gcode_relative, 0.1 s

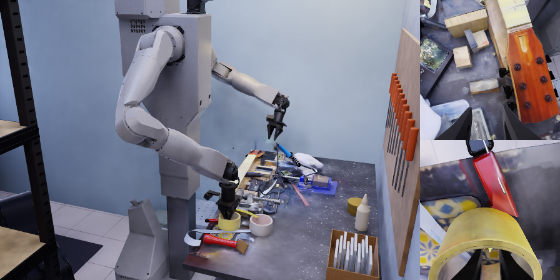R 358 -333 36, 0 0 -100, 14 99 0, 17. L 399 363 161, -14 -52 -85, -97 25 0, 30. Base. Camera 770 -1727 912, -31 89 -34, 94 33 0

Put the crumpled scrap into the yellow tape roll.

T1 G91 G1 X-4.3 Y3.4 Z7.1 A0.2 B0.4 C0.2 S16.4
